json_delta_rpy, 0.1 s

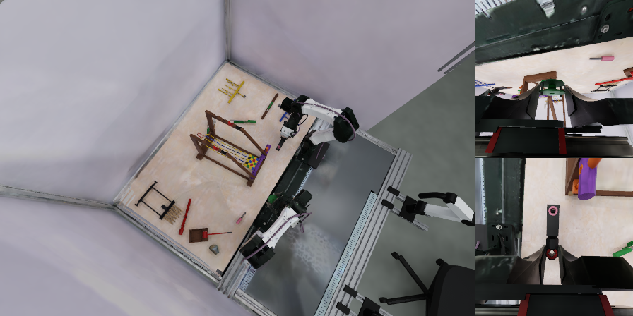R 153 -250 92, -4 68 -73, 100 8 3, 25. L 31 100 129, 24 -4 -97, 25 97 2, 54. Camera 128 300 1298, 15 -24 -96, -84 -54 1

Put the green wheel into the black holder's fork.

{"right": {"position": {"x": -5.5, "y": 9.5, "z": 8.2}, "rotation": {"roll": -0.2, "pitch": 0.5, "yaw": 1.2}, "grip": 0.00}, "left": {"position": {"x": -5.7, "y": -3.4, "z": 5.7}, "rotation": {"roll": -0.1, "pitch": 0.1, "yaw": -3.1}, "grip": 0.14}}
